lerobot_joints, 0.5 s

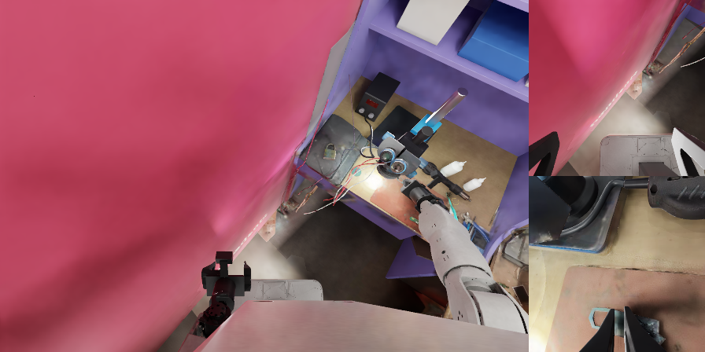R joints -7 -20 -5 37 -45 -6 16, 546 -515 15, 77 -5 -64, -40 -81 -43, 8. L joints -49 9 -12 -113 9 22 -16, 214 162 161, 65 0 -76, 0 -100 0, 89. Torso joints -30. Base. Camera 162 60 992, 38 0 -92, 1 -100 0
{"right_j1.pos": -7.1, "right_j2.pos": -20.1, "right_j3.pos": -5.1, "right_j4.pos": 36.9, "right_j5.pos": -44.5, "right_j6.pos": -6.3, "right_j7.pos": 15.7, "right_grip.pos": 8, "left_j1.pos": -49.4, "left_j2.pos": 8.9, "left_j3.pos": -12.3, "left_j4.pos": -113.4, "left_j5.pos": 9.0, "left_j6.pos": 21.5, "left_j7.pos": -15.6, "left_grip.pos": 99, "t1.pos": -30.0, "forward.pos": 0.0, "left.pos": 0.0, "turn_left.pos": 0.0}

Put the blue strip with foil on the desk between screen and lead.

{"right_j1.pos": -6.1, "right_j2.pos": -18.5, "right_j3.pos": -5.4, "right_j4.pos": 40.5, "right_j5.pos": -44.4, "right_j6.pos": -6.6, "right_j7.pos": 11.3, "right_grip.pos": 8, "left_j1.pos": -49.4, "left_j2.pos": 8.9, "left_j3.pos": -12.3, "left_j4.pos": -113.4, "left_j5.pos": 9.0, "left_j6.pos": 21.5, "left_j7.pos": -15.6, "left_grip.pos": 99, "t1.pos": -30.0, "forward.pos": 0.0, "left.pos": 0.0, "turn_left.pos": 0.0}
